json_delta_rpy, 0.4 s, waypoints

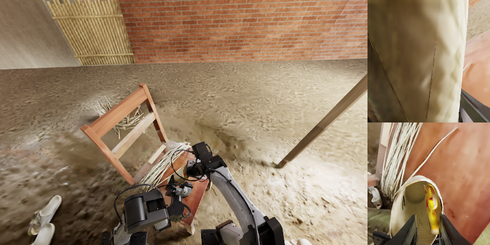R 258 -84 169, 26 41 -87, -11 -89 -45, 25. L 260 -20 89, 100 -2 -5, -4 -80 -60, 60. Camera -53 -64 881, 68 0 -74, -3 -100 -2

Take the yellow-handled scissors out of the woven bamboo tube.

{"right": {"position": {"x": 5.1, "y": 11.1, "z": -3.8}, "rotation": {"roll": -0.4, "pitch": 1.5, "yaw": 1.4}, "grip": 0.18}, "left": {"position": {"x": 0.0, "y": 0.1, "z": 0.0}, "grip": 0.59}}
